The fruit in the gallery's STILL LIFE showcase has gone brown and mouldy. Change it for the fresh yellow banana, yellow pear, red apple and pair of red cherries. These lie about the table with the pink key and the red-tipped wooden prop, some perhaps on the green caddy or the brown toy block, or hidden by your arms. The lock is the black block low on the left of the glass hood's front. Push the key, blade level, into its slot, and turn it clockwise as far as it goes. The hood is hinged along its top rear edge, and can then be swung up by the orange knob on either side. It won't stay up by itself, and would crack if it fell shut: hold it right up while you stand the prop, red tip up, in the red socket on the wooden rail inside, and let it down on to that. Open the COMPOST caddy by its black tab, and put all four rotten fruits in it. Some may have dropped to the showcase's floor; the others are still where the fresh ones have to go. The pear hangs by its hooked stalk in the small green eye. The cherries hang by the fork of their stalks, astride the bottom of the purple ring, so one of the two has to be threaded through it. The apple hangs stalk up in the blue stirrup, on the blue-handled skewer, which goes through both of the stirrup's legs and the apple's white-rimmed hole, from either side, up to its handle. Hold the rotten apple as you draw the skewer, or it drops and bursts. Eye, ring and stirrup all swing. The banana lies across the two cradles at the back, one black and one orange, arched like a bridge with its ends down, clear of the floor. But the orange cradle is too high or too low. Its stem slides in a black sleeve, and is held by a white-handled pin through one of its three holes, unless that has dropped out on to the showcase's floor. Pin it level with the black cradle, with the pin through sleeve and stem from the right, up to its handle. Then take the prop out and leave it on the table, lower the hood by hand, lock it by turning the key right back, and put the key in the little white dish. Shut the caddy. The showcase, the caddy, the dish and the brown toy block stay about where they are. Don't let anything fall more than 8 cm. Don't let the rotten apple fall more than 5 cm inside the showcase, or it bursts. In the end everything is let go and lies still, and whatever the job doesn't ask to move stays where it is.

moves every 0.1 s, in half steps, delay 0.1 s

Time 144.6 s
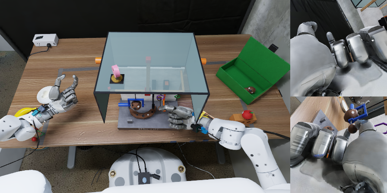C560 R515671336401490501509407465018e603655229 L419657367545417533579554529030e387612268

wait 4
R500498502504500500490
R500498502508500501490
R500498500510500501490
R500500500510500499490
R498500500510500499490
R498498502510498501490
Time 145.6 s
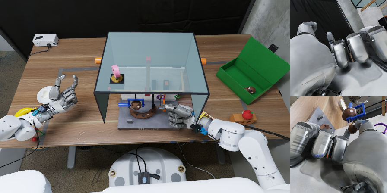C560 R515670337401490501509410457018e604654227 L419657367545417533579554529030e387612268

R498498500510498501490
R502500500510500499490
R500498496510500499490
R498498496510500501490
R498496496512498501490
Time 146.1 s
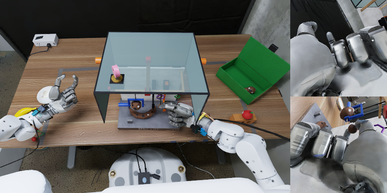C560 R515668337401490500509415449018e604653225 L419657367545417533579554529030e387612268

R498498494510498501490
R500500494510500499490
R500498494510500499490
R498498494510500501490
R498498496510498501490
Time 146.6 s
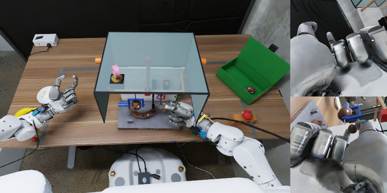C560 R515667337401490499509419441018e605652222 L419657367545417533579554529030e387612268

R498500494510498501490
R500498496510500499490
R499494492508500499490
R499488488508500501490
R499480482
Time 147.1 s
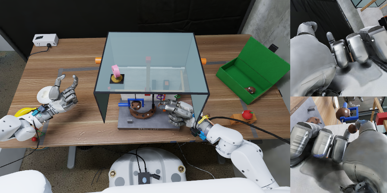C560 R515665336401490498509425434018e605651219 L419657367545417533579554529030e387612268

R500478478
R500482474
R500492470
R500498468
R502498466
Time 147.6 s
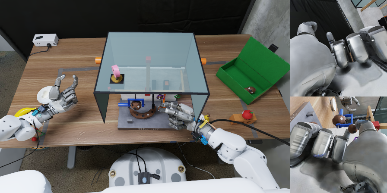C560 R514662330401490498509425434018e606647213 L419657367545417533579554529030e387612268

R503498458
R503498452
R531508460501498488490
R558518474501498480490
R557518486501500480490
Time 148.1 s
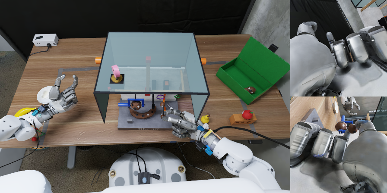C560 R518662322400494497506426434018e608641206 L419657367545417533579554529030e387612268

R559518492501500480490
R565518495504498478490
R572522499504500476490
R548516499501500484490
R548514505501500484490
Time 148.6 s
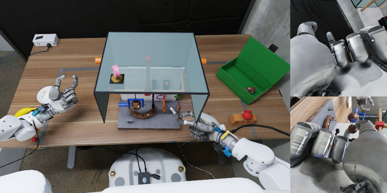C560 R535667321401512498492427432018e614632202 L419657367545417533579554529030e387612268

R557518514501498480490
R571522521504500476490
R545514513503500484490
R541512519501500484490
R548516531501498480490
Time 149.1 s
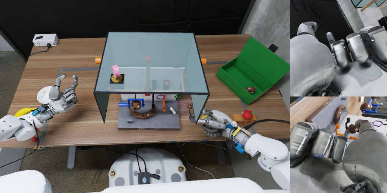C560 R547671325404527498481429432018e617628204 L419657367545417533579554529030e387612268

R559516544504500476490
R538508529503500484490
R536508531503500484490
R545514541501500480490
R554514552502500478490
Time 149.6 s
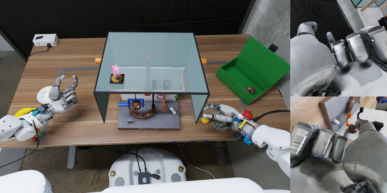C560 R558675332409541499471433431018e622627211 L419657367545417533579554529030e387612268

R536504535503500486490
R536506535503500484490
R543512543501500480490
R552512552502502478490
R534504536503500486490
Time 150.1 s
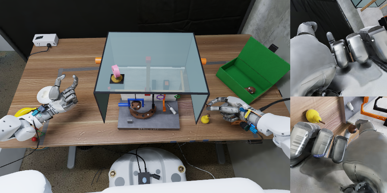C560 R570678344417556501459440431018e627625221 L419657367545417533579554529030e387612268

R534506536501500484490
R541510543499500480490
R550510554502502476490
R532504536503500484490
R530506536501500486490
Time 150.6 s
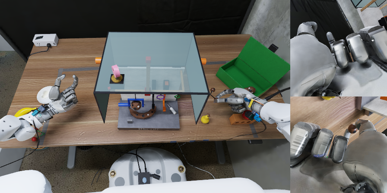C560 R580680353427568502449448432018e630622232 L419657367545417533579554529030e387612268

R541510545499502482490
R550510556500502476490
R531504538501500484490
R529504538501502484490
R541510547499504480490
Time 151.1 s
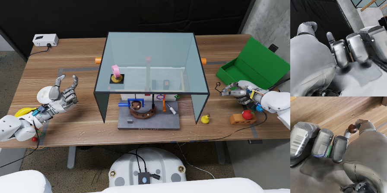C560 R589683362437577503441454433018e632619241 L419657367545417533579554529030e387612268

R546506557500502476490
R529500540499500484490e499500540
R529502540499502484490e495506540
R534504553499504482490
R544502563500502478490
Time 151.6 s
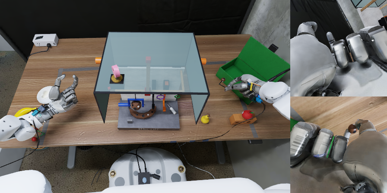C560 R599687374452588503431464437018e632617254 L419657367545417533579554529030e387612268

R531494546501502484490e493508540
R531496546501502484490e487522539
R530502556499504482490
R540502565499504480490
R522490552503502488490
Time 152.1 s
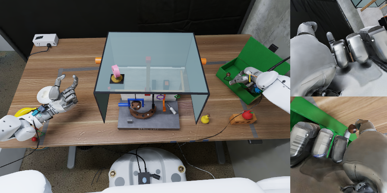C560 R609690384467594502424475440018e630618265 L419657367545417533579554529030e387612268

R523492550501502486490
R534504555497504480490e472524556
R538504563498506478490e465524566
R517498545499504488490
R519498545499502486490
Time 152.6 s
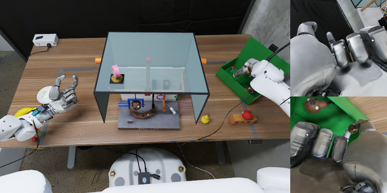C560 R617691396482598502419486443018e624622279 L419657367545417533579554529030e387612268

R536502557497504480490
R538506563496506478490
R521498544497504486490
R515512537499502488490
R525532540497504486490
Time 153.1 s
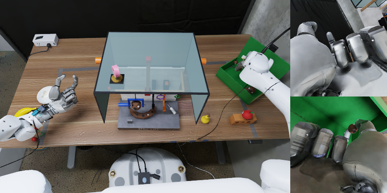C560 R625692407497600500416498447018e617623291 L419657367545417533579554529030e387612268

R512552525497502492490
R499550510
R500546500
R500532496
R500524498
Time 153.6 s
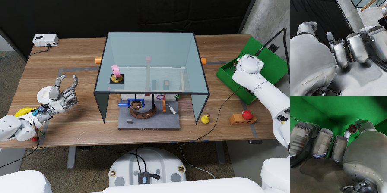C560 R627704411502600498415501448018e610627296 L419657367545417533579554529030e387612268

R502522500
R498526498
R498522498
R500518498
R500516498
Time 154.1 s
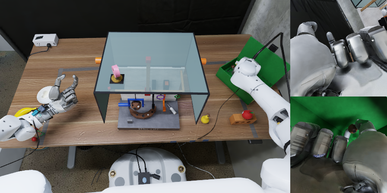C560 R627708411502600499415501448018e608629297 L419657367545417533579554529030e387612268

R500518498
R500518498
R500512498
R500506500
hold
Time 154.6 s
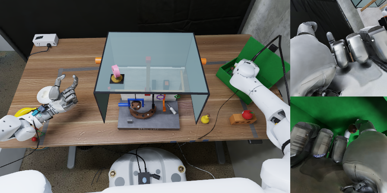C560 R627711411502600498415501448018e607630297 L419657367545417533579554529030e387612268

hold
hold
hold
hold
R500500500500500500520
R500500500500500500520
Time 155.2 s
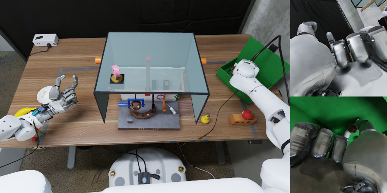C560 R627711411502600498415501448018e607631297 L419657367545417533579554529030e387612268

R500500500500500500515
hold
hold
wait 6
R500472498500500500509
R500446498500500500509
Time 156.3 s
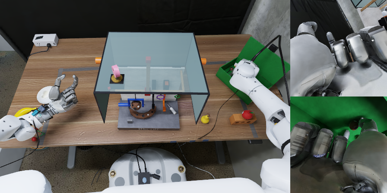C560 R627710411502600498415501448034e607630296 L419657367545417533579554529030e387612268

R504410502
R502392502
R479420484506494500500
R460458463510488505500
R450492444506486506500
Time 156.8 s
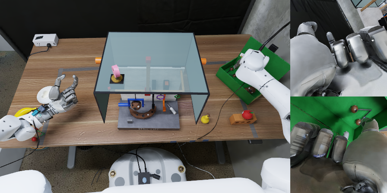C560 R622691408500600502417501444040e616623291 L419657367545417533579554529030e387612268

R454502439504488504500
R452504442506490504500
R452508440506490504500
R473510460502494502500
R473512460502494502500
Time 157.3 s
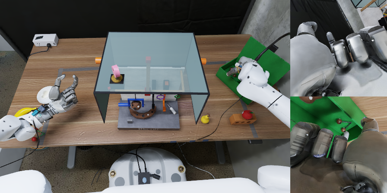C560 R610691396495600506422500437040e623624278 L419657367545417533579554529030e387612268

R459506455506492504500
R448510444506488504500e512518445
R473512460502494502500e505518462
R469516458502494504500
R455512451504492504500
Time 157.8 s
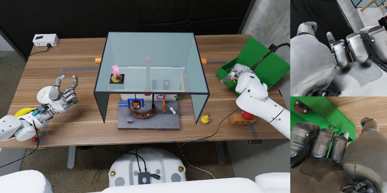C560 R602691388492599511426501433040e625627270 L419657367545417533579554529030e387612268

R446512442506490504500
R469514460502494502500
R469514460502494502500
R455508455506492504500
R444512442506490506500
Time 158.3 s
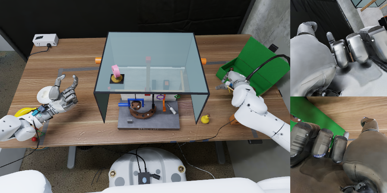C560 R592692379488598516431503428040e626629261 L419657367545417533579554529030e387612268

R467514458500494504500
R467512460502496504500
R457506455506494504500e495516460
R446512442506490504500
R467512460502494502500
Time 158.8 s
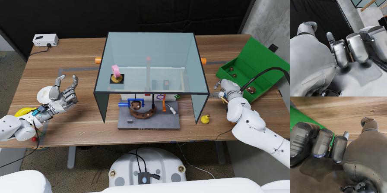C560 R580693367483596520436505423040e626632251 L419657367545417533579554529030e387612268

R467510460502496504500
R457504453506494504500
R444510440506490506500
R467512460502494504500
R469510460502496502500
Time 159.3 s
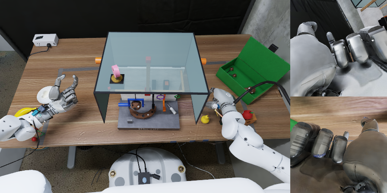C560 R571694358479595523440506420040e626633243 L419657367545417533579554529030e387612268

R457504455506494502500
R444510440504490506500
R465512459502494504500
R469510460502496504500
R457506453506494504500
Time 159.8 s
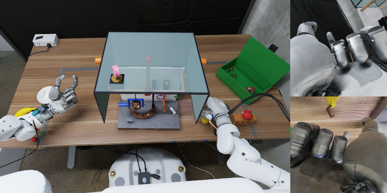C560 R562694348475593527444509418040e625634236 L419657367545417533579554529030e387612268

R444510440504490506500
R465512457500494504500
R467510460502496504500
R455504455506494504500
R442510440504490506500
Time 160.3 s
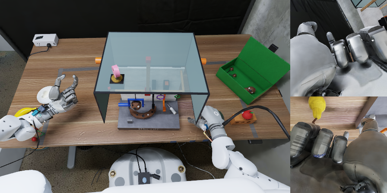C560 R551695337470591530448511415040e624634230 L419657367545417533579554529030e387612268

R465508461502494504500
R464508465502494504500
R451504462506492504500
R437508449506492506500
R462508467502496504500
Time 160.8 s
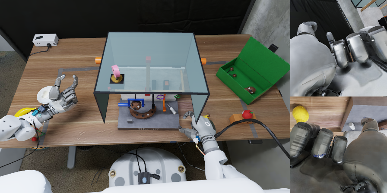C560 R539696327465588532453513413040e622636227 L419657367545417533579554529030e387612268

R455506481502494504500
R441502490508490505500
R427504485508490507500
R428504501506490506500
R425502515506490506500
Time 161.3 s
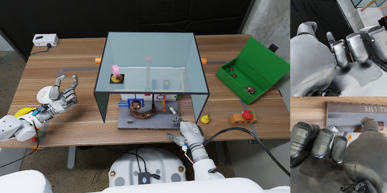C560 R527698324459585533459515410040e618642227 L419657367545417533579554529030e387612268

R428498525508492505500
R428496531508492505500
R431496537506492504500
R439494540506494504500
R460494527506496504500
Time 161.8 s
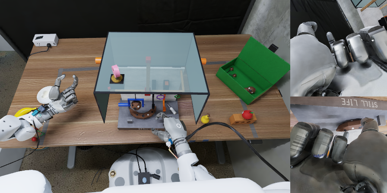C560 R508698331454582534465518408040e608653234 L419657367545417533579554529030e387612268

R466494522504496502500
R471498520
R470496522504498502500
R475498518
R481498513502498500500
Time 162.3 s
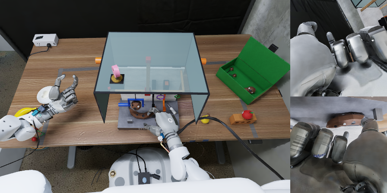C560 R501697335451580535467520408040e603657238 L419657367545417533579554529030e387612268

R483498511
R487500509502498500500
R487498509
R487498509
R487498509
